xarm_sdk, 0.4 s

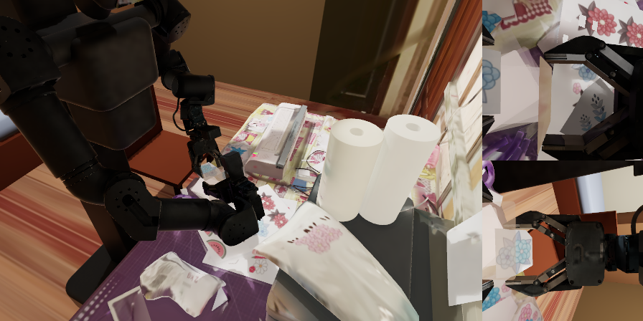R 225 79 90, -81 46 -36, 49 87 -1, 76. L 177 126 70, 40 -21 -89, -47 -88 0, 69. Camera 597 -502 754, -33 69 -65, 90 43 -1
right.set_servo_cartesian([224.8, 78.8, 89.8, -178.8, -69.0, 149.3])
right.set_gripper_position(602)
left.set_servo_cartesian([177.0, 125.9, 70.5, -179.9, -26.9, -28.2])
left.set_gripper_position(547)

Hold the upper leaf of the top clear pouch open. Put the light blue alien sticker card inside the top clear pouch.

right.set_servo_cartesian([226.0, 79.4, 91.5, -179.0, -69.0, 149.6])
right.set_gripper_position(547)
left.set_servo_cartesian([179.9, 109.1, 69.8, -179.9, -26.9, -30.2])
left.set_gripper_position(497)
